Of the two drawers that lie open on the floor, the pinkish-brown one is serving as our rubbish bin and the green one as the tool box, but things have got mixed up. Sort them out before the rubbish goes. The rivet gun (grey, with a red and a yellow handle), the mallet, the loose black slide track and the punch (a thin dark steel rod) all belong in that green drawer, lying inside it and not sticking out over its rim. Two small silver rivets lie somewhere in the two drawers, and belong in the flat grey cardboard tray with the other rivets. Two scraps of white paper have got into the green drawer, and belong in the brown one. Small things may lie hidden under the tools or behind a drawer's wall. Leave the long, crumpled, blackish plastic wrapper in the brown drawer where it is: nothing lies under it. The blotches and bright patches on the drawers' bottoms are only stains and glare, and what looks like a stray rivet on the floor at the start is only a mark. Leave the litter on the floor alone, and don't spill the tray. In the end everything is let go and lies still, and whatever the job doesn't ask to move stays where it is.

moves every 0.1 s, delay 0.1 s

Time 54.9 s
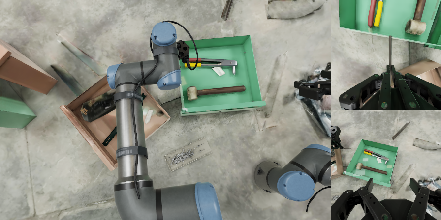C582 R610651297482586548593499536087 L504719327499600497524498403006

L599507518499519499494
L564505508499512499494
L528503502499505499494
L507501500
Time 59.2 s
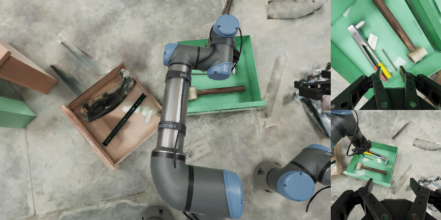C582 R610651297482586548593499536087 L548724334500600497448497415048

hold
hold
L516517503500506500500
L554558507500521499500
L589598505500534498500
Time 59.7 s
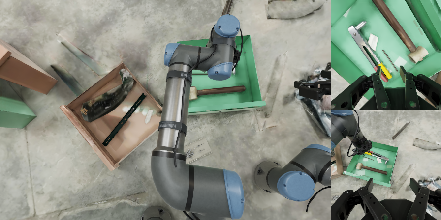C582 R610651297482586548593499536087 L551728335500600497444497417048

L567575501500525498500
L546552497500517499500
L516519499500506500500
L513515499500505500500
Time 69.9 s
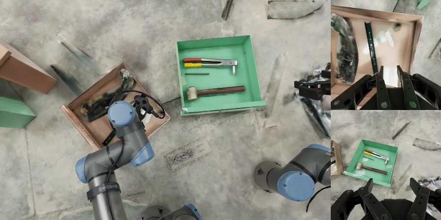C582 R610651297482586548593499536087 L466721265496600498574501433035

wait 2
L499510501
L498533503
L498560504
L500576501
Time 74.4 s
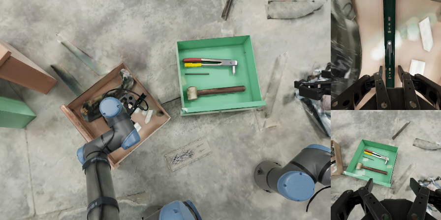C582 R610651297482586548593499536087 L449754274497600497580500440040

hold
L500500500500500500460
L500500500500500500460
L500500500500500500462
L500500500500500500477
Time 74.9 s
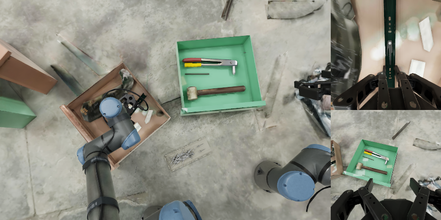C582 R610651297482586548593499536087 L449754274497600497580500440024

L500500500500500500477
L500500500500500500477
L501495501500498500490
L501490501500496500490
L502477502500492501490
L502468502501489501490
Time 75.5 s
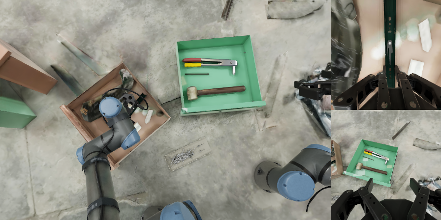C582 R610651297482586548593499536087 L450751274497600496582500443024

L502457502501486501490
L502453502501484500490
L501462502500489500490
L501476502500495500490
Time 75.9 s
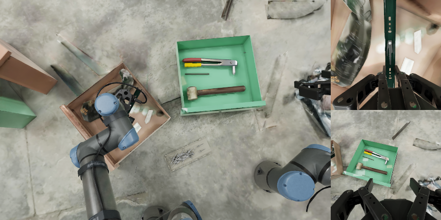C582 R610651297482586548593499536087 L450738274497600496590501457024

L500480501
L500474501
L500479500
L500490500
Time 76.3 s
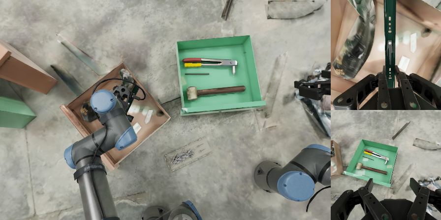C582 R610651297482586548593499536087 L451730274498600496591501459024

hold
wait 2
L504498506500503500490
L517494523500509500490
L538491547500517499490
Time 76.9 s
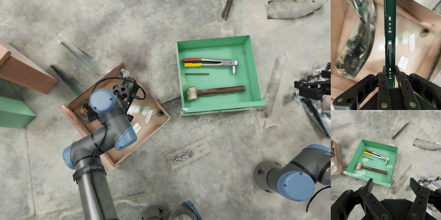C582 R610651297482586548593499536087 L451728276497600496590501457024

L563488568500526498490
L588487581500533497490
L613487584500538498490
L634489578499540498490
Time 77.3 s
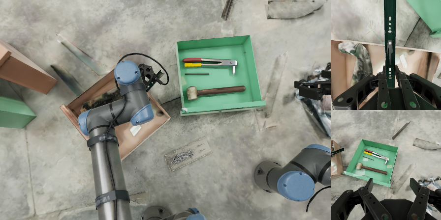C582 R610651297482586548593499536087 L475723300499600497571499430024

L592495546499526499490
L600497536499526498490
L614499529499528498490
L603497526500525498490
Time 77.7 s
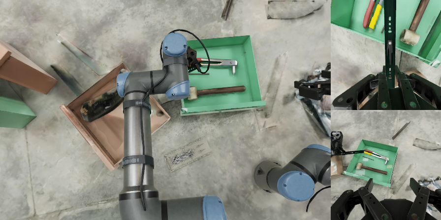C582 R610651297482586548593499536087 L514721319499600497540497408024

L594501513499522499490
L592502504499521499490
L610501503499525498490
L568503497500516499490
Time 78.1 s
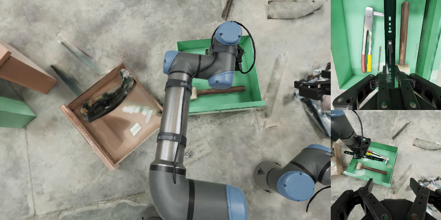C582 R610651297482586548593499536087 L553721325500600496510496401024

L531502498500507499490
L507501499
hold
hold
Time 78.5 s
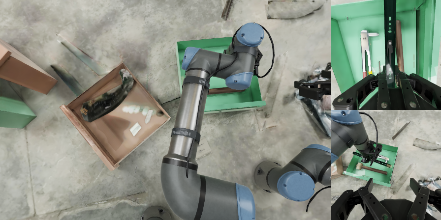C582 R610651297482586548593499536087 L565721324501600496500496400024

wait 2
L501520502
L501563504
L501601501
L499594497
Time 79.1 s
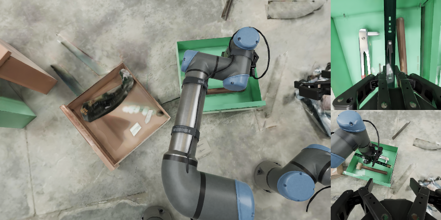C582 R610651297482586548593499536087 L565734325501600496500496400024

L499551496
L500514498
hold
hold
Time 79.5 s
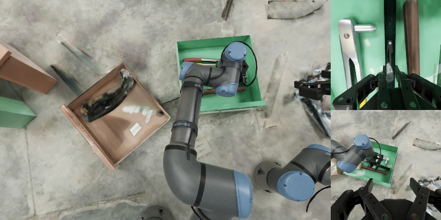C582 R610651297482586548593499536087 L565752324501600496500496400024

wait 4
L500502500
L500505500
L500506500
L500507500
L500504500500500501514
L500503500500500501513
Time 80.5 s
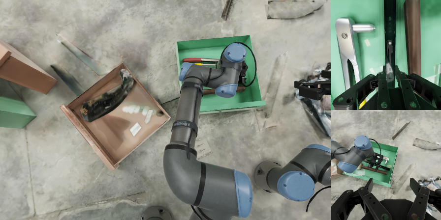C582 R610651297482586548593499536087 L565753324501600496500496400024

L500501500500500501513
L500501500499500500506
L500494500
L500487500
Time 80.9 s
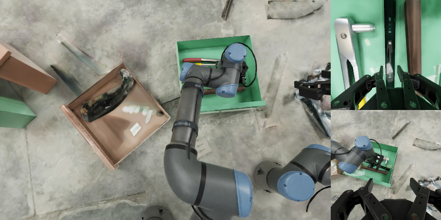C582 R610651297482586548593499536087 L565753324500600496500496400037

L499472501
L499459501
L499445501
L500439501
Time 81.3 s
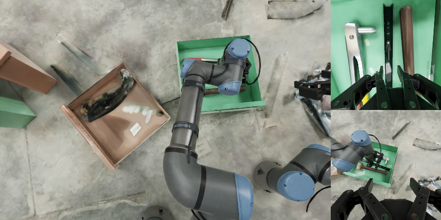C582 R610651297482586548593499536087 L565743324500600495500495400037

L498435500501500500523
L495436498501500500523
L483443490500500500522
L473449485500500500508
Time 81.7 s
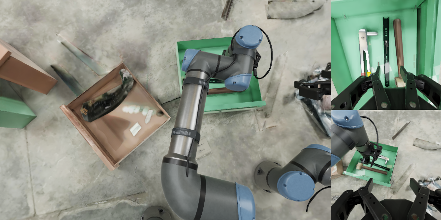C582 R610651297482586548593499536087 L564721323500600496500496400056

L462457477
L458459474
L455461472
L455461472
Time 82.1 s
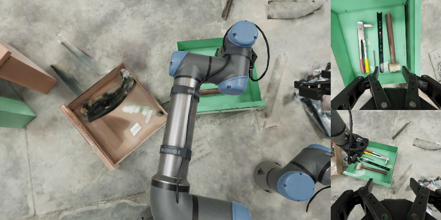C582 R610651297482586548593499536087 L551705315500600496500496400060

L455462472
L455462471
L455461471
L455461471
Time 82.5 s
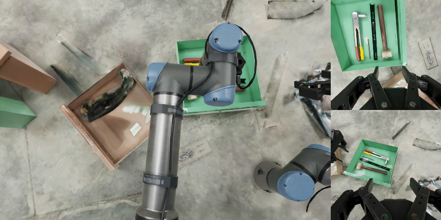C582 R610651297482586548593499536087 L535691305500600496500496400060

L471475482
L487490493
hold
hold
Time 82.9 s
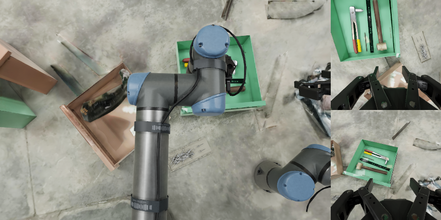C582 R610651297482586548593499536087 L526683299500600496500496400060

hold
hold
hold
hold
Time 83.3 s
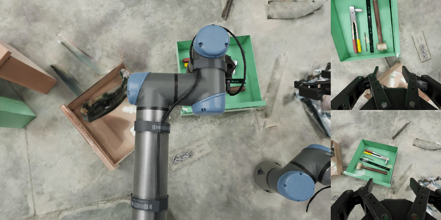C582 R610651297482586548593499536087 L526683299500600496500496400060

hold
hold
hold
hold
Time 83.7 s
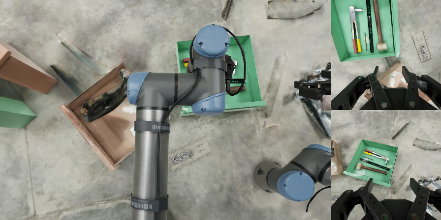C582 R610651297482586548593499536087 L526683299500600496500496400060

hold
hold
hold
hold
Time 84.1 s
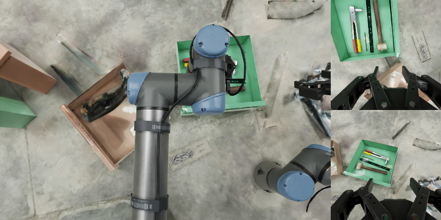C582 R610651297482586548593499536087 L526683299500600496500496400060

done
